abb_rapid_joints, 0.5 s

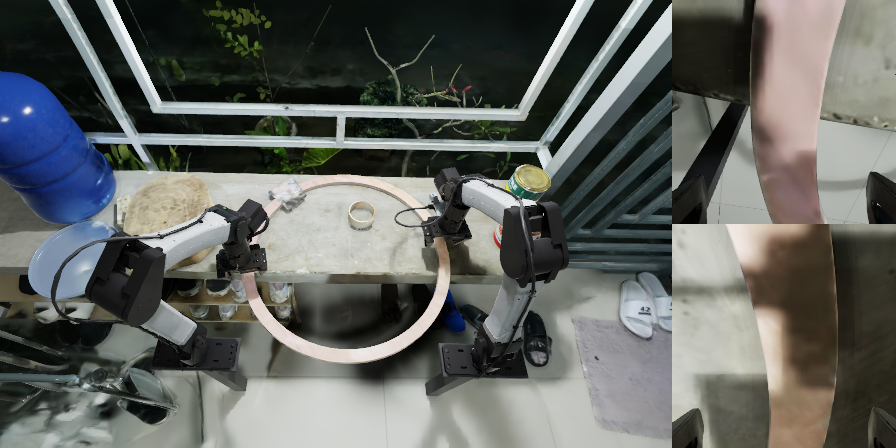R joints 12 109 74 -58 -1 4, 322 -289 37, -5 1 -100, 14 -99 -1, 80. L joints -27 87 51 -57 0 -40, 204 260 44, -4 2 -100, 23 -97 -3, 79. Camera -196 20 931, 54 0 -84, 2 -100 2
T_ROB_R: MoveAbsJ [11.8,108.9,74.1,-57.9,-1.0,3.7], vmax, fine, tool0;
T_ROB_R: g_MoveTo 80.1;
T_ROB_L: MoveAbsJ [-26.6,87.1,50.7,-56.6,-0.2,-39.6], vmax, fine, tool0;
T_ROB_L: g_MoveTo 79.1;

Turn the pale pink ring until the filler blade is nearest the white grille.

T_ROB_R: MoveAbsJ [11.2,115.9,82.5,-57.8,-0.1,-4.7], vmax, fine, tool0;
T_ROB_R: g_MoveTo 79.8;
T_ROB_L: MoveAbsJ [-30.3,84.2,44.8,-51.9,0.0,-50.3], vmax, fine, tool0;
T_ROB_L: g_MoveTo 80.1;
